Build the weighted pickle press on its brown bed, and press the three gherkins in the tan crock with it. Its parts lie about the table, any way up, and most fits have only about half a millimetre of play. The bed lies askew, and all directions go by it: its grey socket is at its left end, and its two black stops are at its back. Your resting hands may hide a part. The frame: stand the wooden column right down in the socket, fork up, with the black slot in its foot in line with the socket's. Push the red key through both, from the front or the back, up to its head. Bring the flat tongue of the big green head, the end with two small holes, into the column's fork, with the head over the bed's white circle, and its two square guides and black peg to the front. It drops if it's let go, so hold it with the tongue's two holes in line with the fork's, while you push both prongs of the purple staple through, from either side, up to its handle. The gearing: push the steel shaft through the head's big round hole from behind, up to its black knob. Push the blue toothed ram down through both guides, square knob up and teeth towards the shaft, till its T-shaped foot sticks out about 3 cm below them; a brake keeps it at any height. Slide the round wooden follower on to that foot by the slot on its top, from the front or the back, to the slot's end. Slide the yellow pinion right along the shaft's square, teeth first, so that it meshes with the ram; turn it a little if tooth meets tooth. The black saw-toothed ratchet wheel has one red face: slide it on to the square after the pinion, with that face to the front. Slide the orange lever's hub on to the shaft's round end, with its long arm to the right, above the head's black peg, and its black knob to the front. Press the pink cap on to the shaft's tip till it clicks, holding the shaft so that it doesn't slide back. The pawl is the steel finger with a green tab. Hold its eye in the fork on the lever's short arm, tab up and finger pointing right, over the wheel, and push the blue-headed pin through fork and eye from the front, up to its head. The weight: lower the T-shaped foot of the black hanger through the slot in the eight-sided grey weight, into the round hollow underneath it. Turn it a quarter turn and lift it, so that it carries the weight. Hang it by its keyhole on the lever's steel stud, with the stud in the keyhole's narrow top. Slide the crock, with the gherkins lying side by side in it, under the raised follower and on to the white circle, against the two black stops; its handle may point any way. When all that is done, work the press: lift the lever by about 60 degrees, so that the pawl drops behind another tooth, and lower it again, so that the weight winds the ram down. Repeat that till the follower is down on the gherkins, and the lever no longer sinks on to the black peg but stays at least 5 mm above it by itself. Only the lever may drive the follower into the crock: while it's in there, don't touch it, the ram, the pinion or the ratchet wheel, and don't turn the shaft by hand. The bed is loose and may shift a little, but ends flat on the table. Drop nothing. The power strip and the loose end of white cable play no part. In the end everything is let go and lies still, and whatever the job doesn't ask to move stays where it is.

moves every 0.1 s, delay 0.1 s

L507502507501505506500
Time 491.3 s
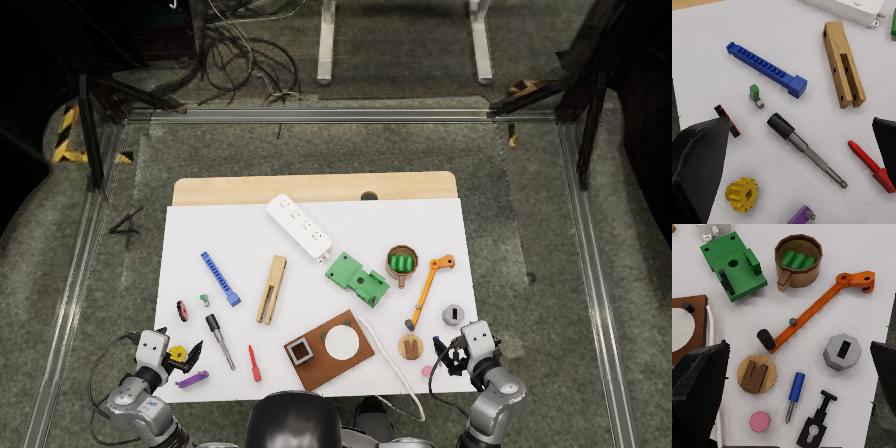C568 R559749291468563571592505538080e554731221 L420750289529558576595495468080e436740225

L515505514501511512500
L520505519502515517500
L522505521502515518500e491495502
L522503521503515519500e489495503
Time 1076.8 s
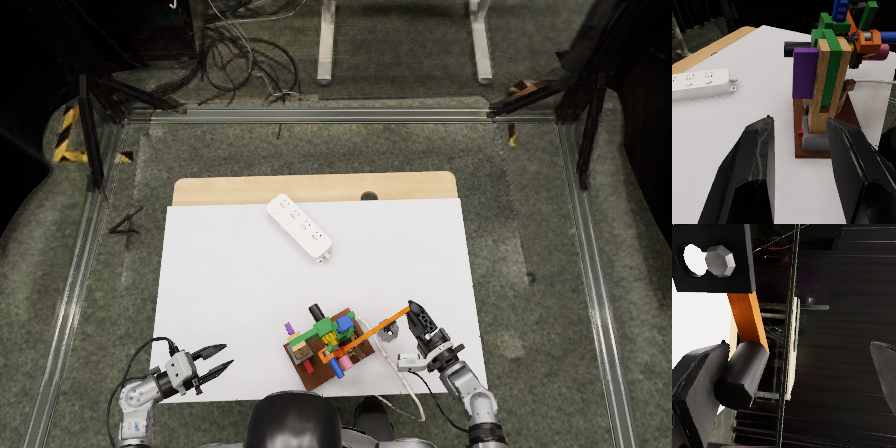C568 R537743302450514586493401512080e564720220 L446746279584525549550500414029e417720213

R492456496503501501500
R491459495
R490464494
R490467494
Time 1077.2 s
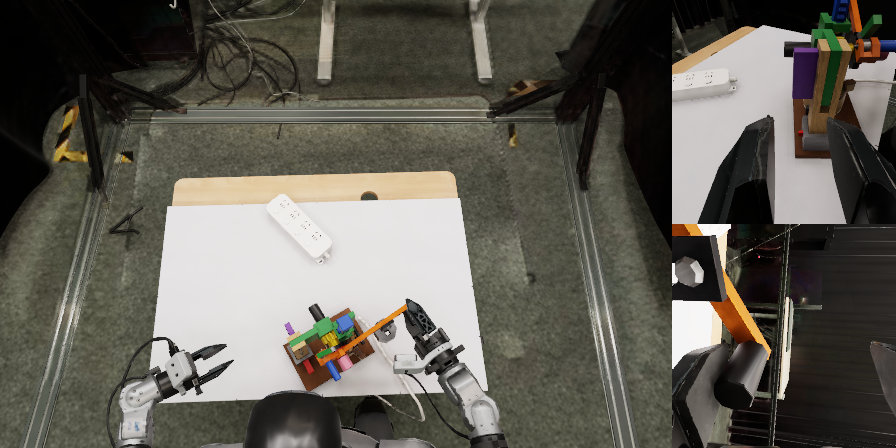C568 R533732299451513586493401511080e565717216 L446746279584525549550500414029e417720213

R491473494
R493477495
R500489499
R506499503
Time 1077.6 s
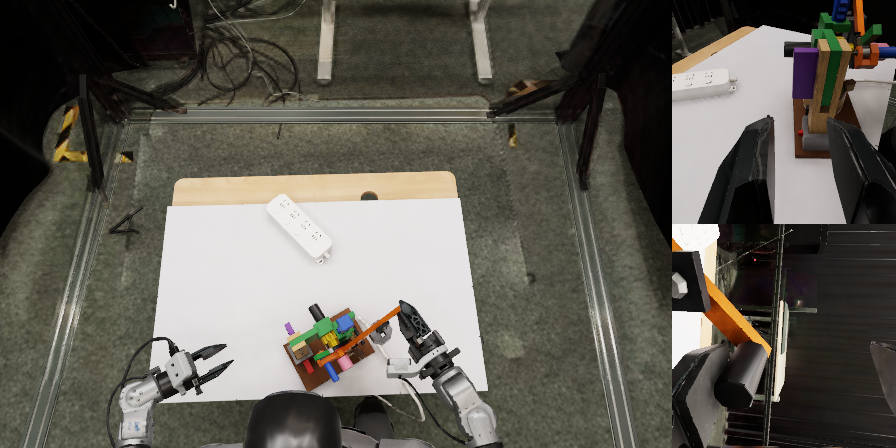C568 R529725297450512586493401510080e565716214 L446746279584525549550500414029e417720213

R512510507
R516517509
R517523509
R517527509
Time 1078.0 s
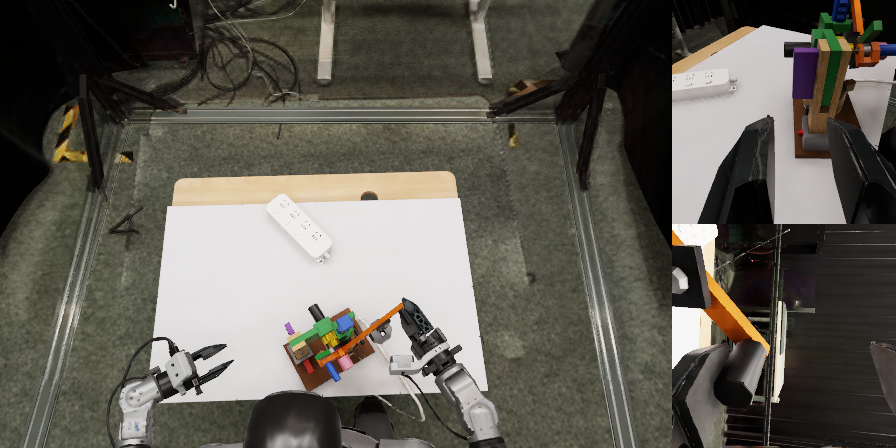C568 R532730300450511586495401509080e565717216 L446746279584525549550500414029e417720213

R516531508
R516533508
R514536506
R512537505
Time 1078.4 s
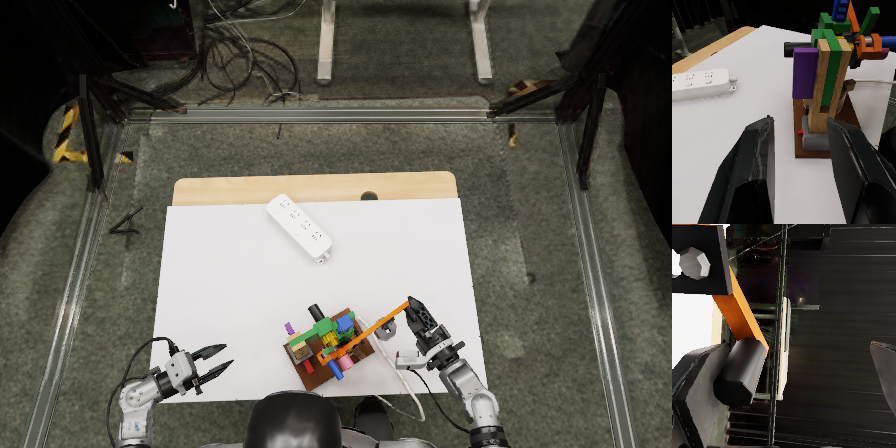C568 R536741303450511586494401509080e564720221 L446746279584525549550500414029e417720213

R510538503
R507538501
R505536500
R503534499
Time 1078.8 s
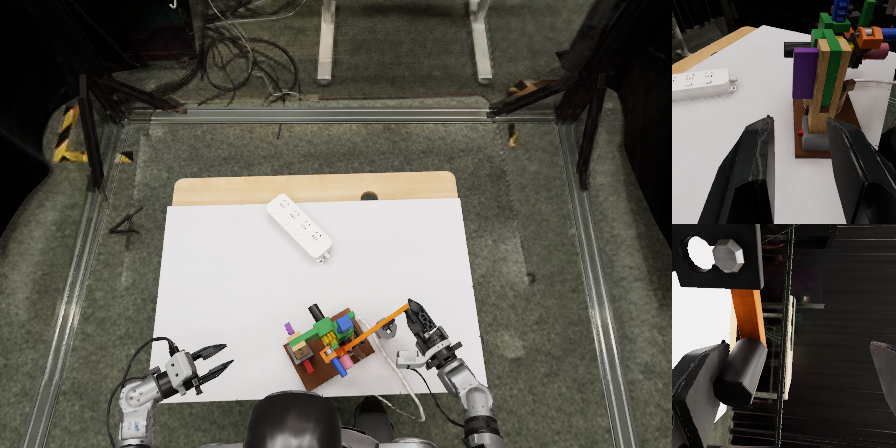C568 R537754304450511586494401509080e561725226 L446746279584525549550500414029e417720213

R501531497
R500528497
R500523497
R500519497
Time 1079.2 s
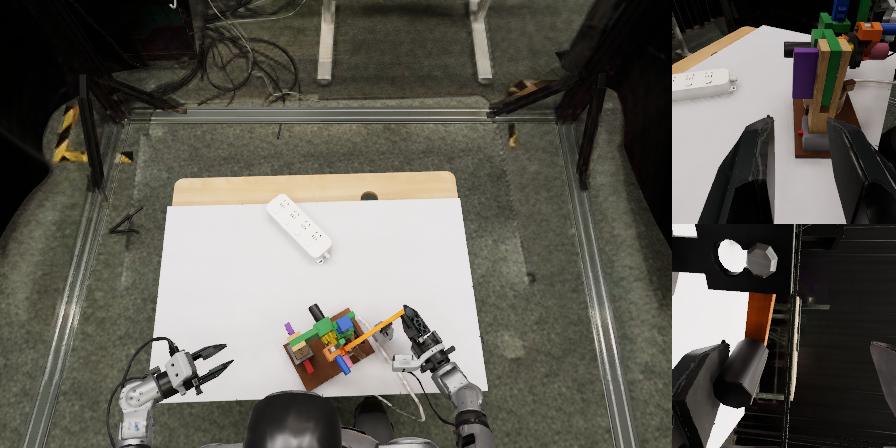C568 R536764304450511586494401510080e558728229 L446746279584525549550500414029e417720213

R502511497
R503506498
R506498499
R508492500
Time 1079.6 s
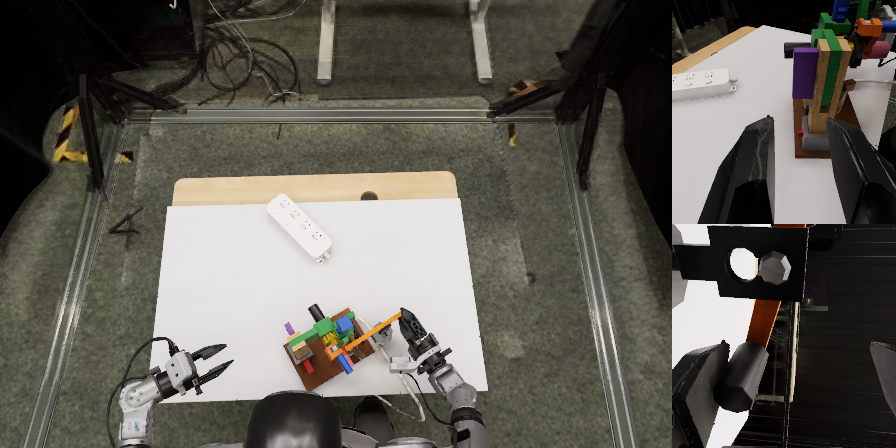C568 R535766303450510586494401508080e557729230 L446746279584525549550500414029e417720213

R509483501
R511475503
R510467504
R509461506503502501500
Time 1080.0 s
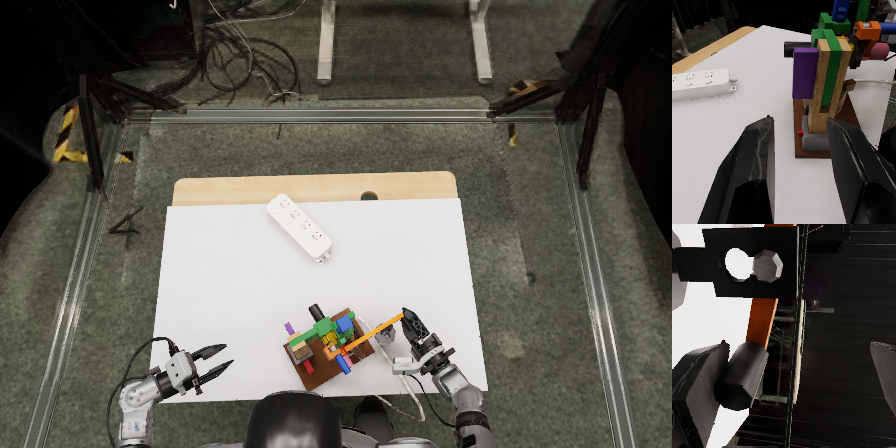C568 R537761302449514585492401512080e560727227 L446746279584525549550500414029e417720213

R507457505503502501500
R506455504503502501500
R503453501503502501500
R500452501503502501500
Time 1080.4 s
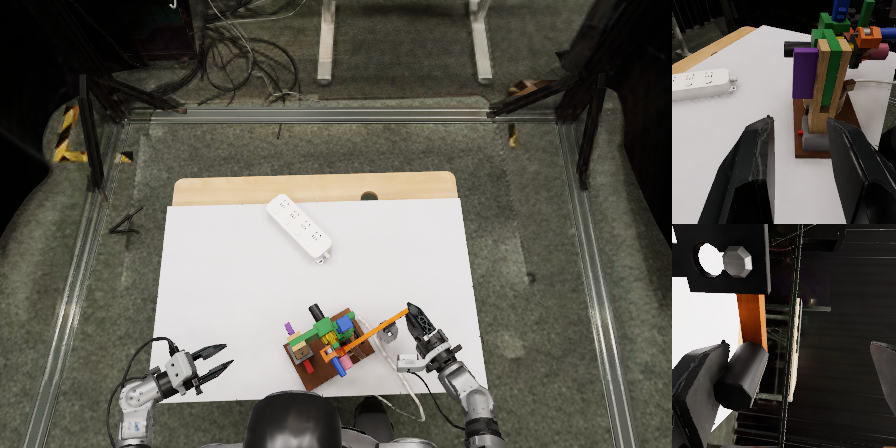C568 R537750302450514585492401512080e563722223 L446746279584525549550500414029e417720213

R497453499503502501500
R495453498504501501500
R493456496504501501500
R491459495503501501500
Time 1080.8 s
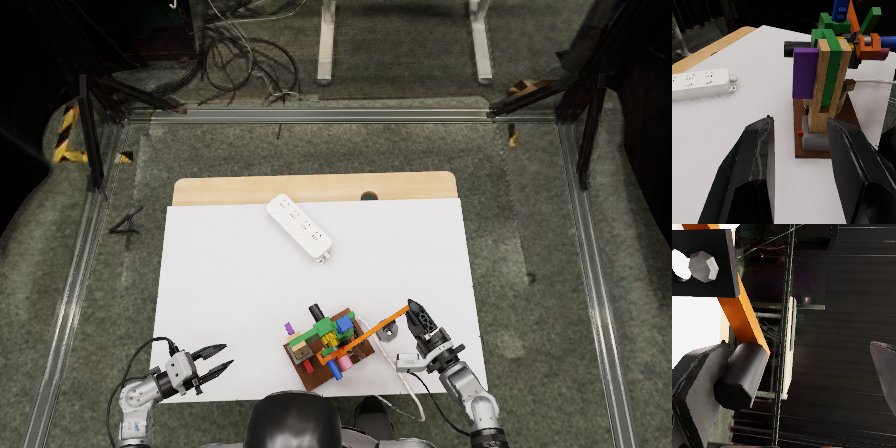C568 R535737301450513586493401511080e565718218 L446746279584525549550500414029e417720213

R491464494
R490467494
R491473494
R492476495
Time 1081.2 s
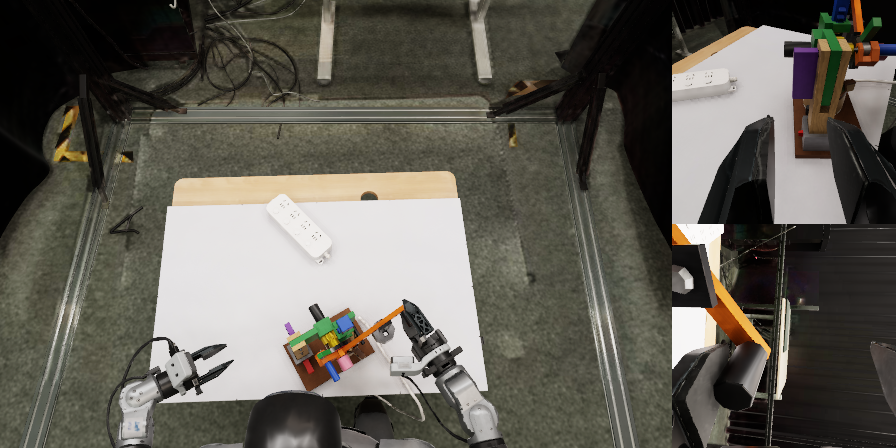C568 R531728298450512586494401511080e565715214 L446746279584525549550500414029e417720213

R497484497
R500490499
R503495500
R503496501
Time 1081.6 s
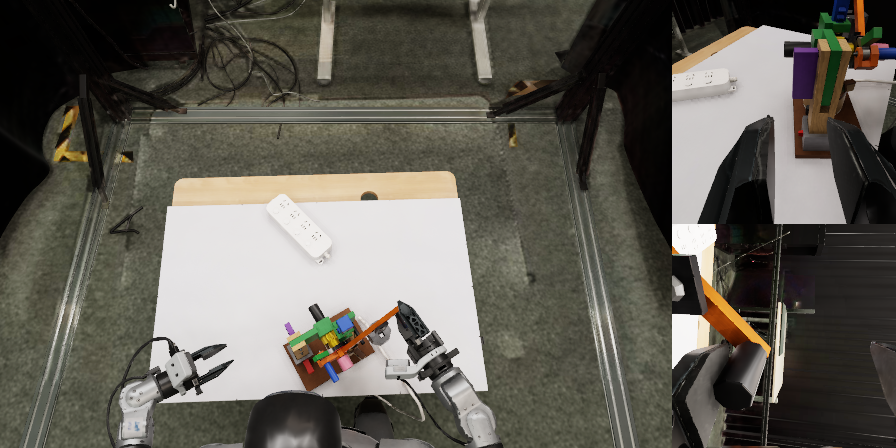C568 R529725297450512586493401510080e565715213 L446746279584525549550500414029e417720213

R503496501
R503496500
R503496500
R503496501
R503496501
R503496501
R503496501
R503496501
R503496500
R502497500
hold
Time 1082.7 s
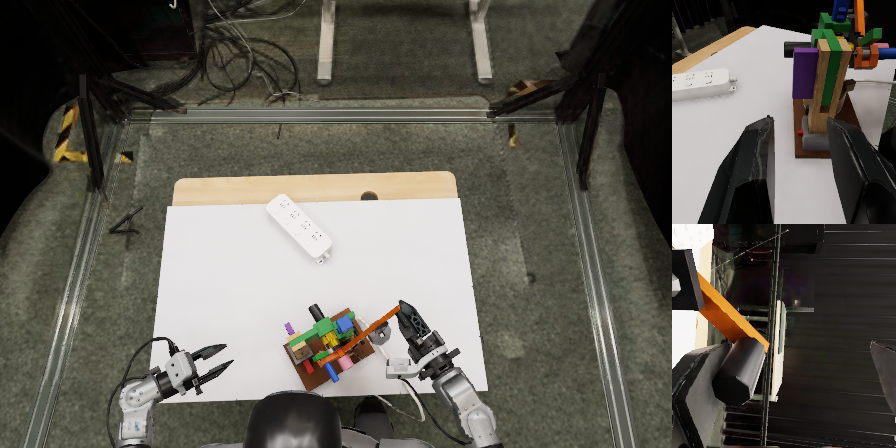C568 R529724297450511586494401510080e565714213 L446746279584525549550500414029e417720213

hold
hold
R505503503
R510508505
R514515508
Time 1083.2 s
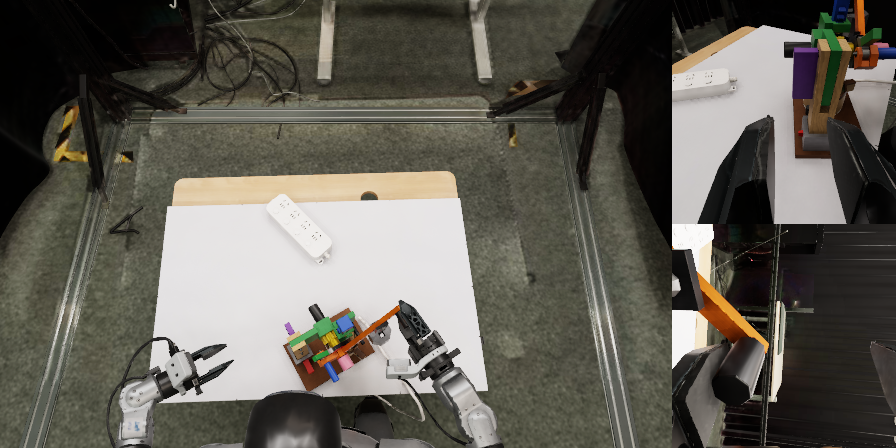C568 R530724298450511586494401509080e565715214 L446746279584525549550500414029e417720213

R515521509
R515526509
R515531509
R513535508
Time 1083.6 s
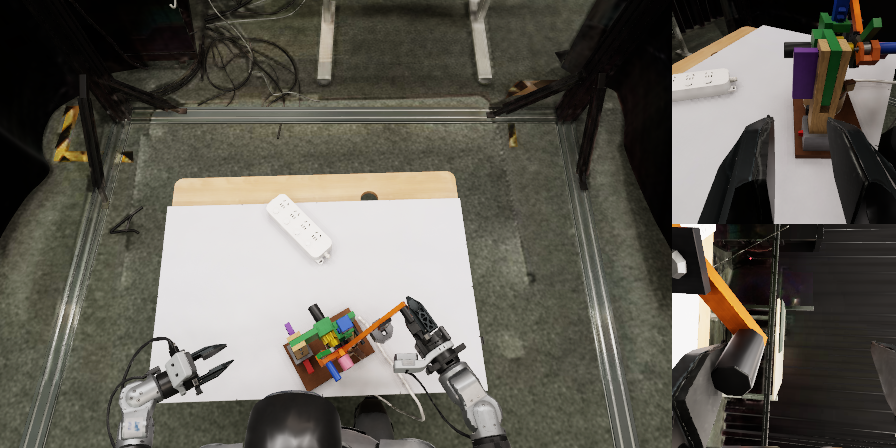C568 R534731301450510586495400508080e565717217 L446746279584525549550500414029e417720213

R512538507
R510541505
R508543504
R505544502
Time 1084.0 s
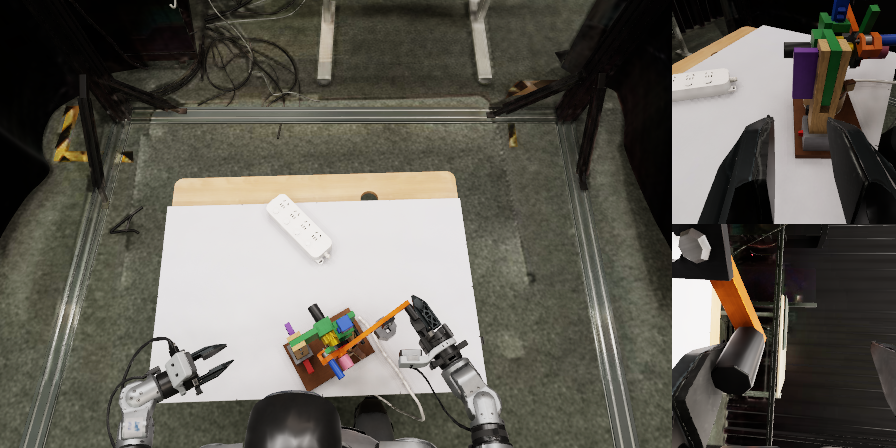C568 R538743304451509587495400508080e564721222 L446746279584525549550500414029e417720213

R502544500
R499543498
R497541497
R495537496
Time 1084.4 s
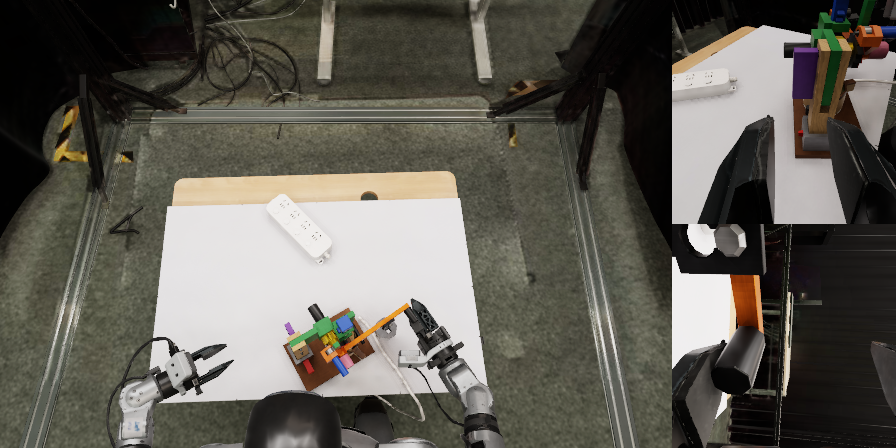C568 R539755305452509587495400508080e561725227 L446746279584525549550500414029e417720213

R494534495
R494529494
R493525494
R494517495
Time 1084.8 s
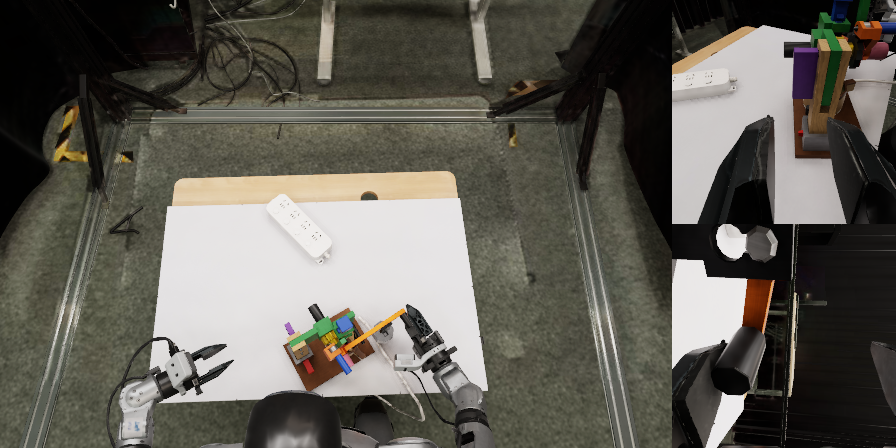C568 R537764304452510587495400508080e558729230 L446746279584525549550500414029e417720213

R496510497
R498501498
R499495499
R501486500
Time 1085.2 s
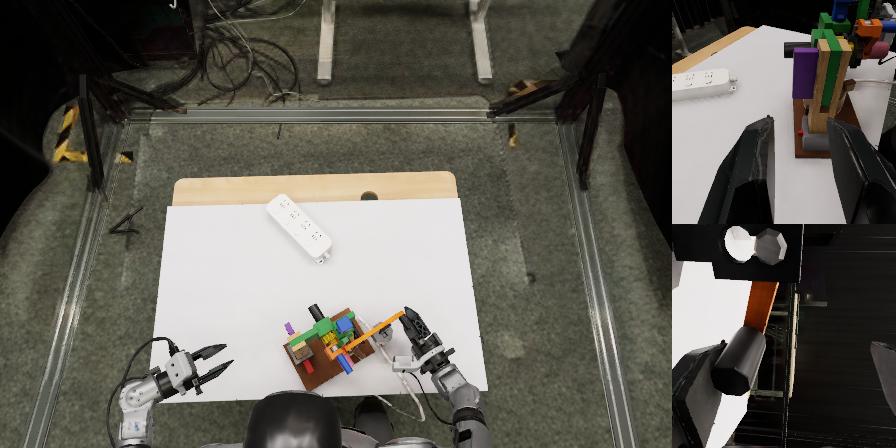C568 R537765304451510587494401508080e558728230 L446746279584525549550500414029e417720213

R503479501
R503471502
R502466503
R500463502
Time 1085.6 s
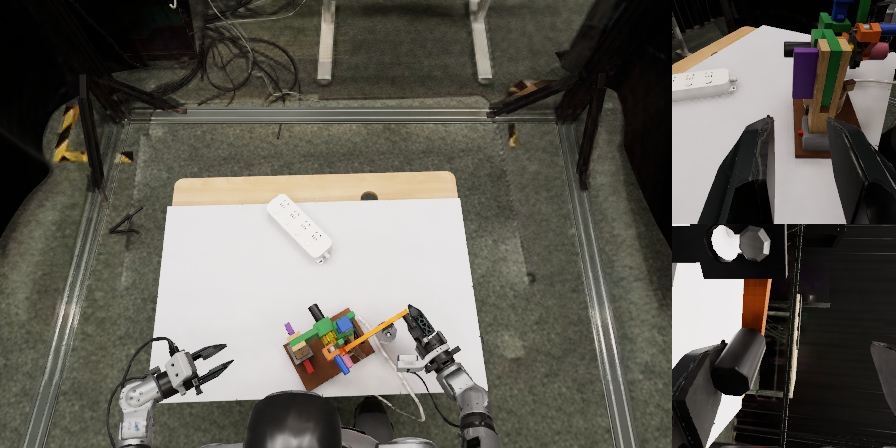C568 R539757303451513586493401510080e561725226 L446746279584525549550500414029e417720213

R498461501
R495459499
R493458498
R491458497
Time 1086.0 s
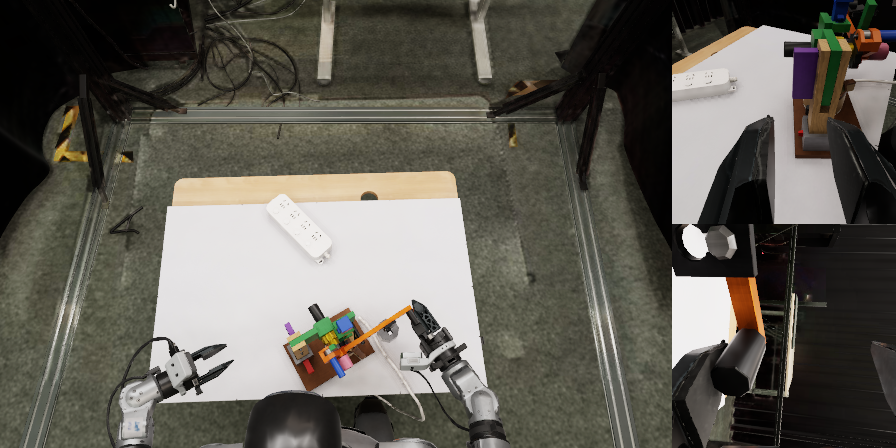C568 R539745303451513586493401511080e564720221 L446746279584525549550500414029e417720213

R489459496
R487462494
R486464493
R486469493
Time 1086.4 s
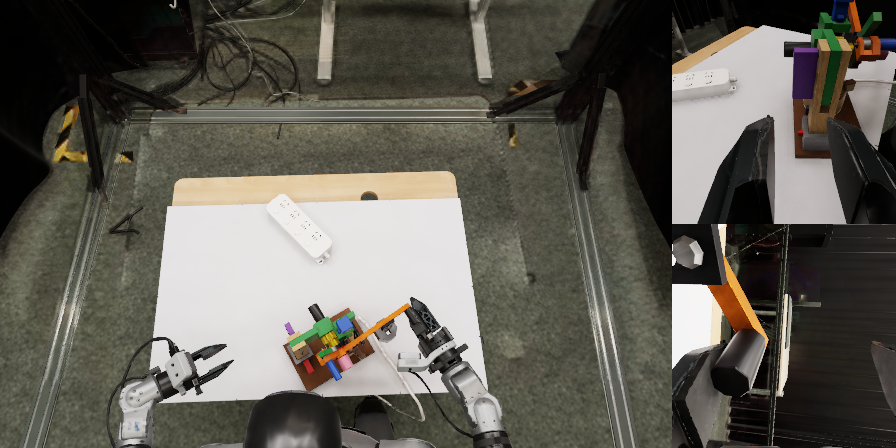C568 R535733300452512587494401510080e565716217 L446746279584525549550500414029e417720213

R486472493
R488478493
R489482493
R493489496
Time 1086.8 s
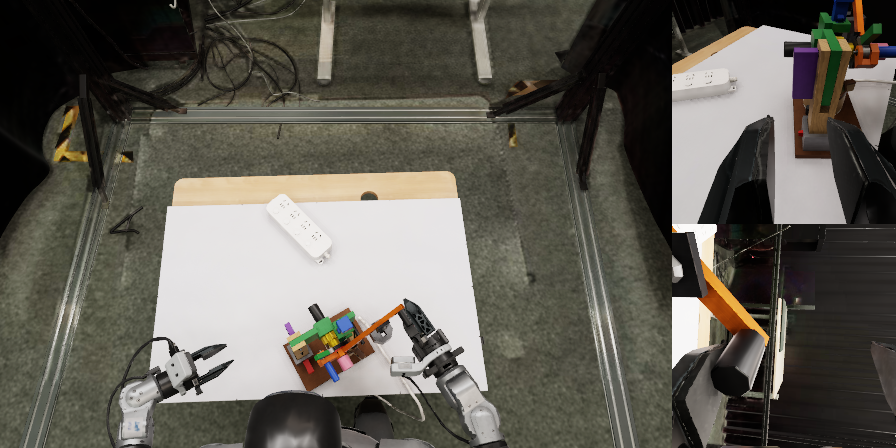C568 R531725298451511586494401510080e565714214 L446746279584525549550500414029e417720213

R497494499
R500499500
hold
hold
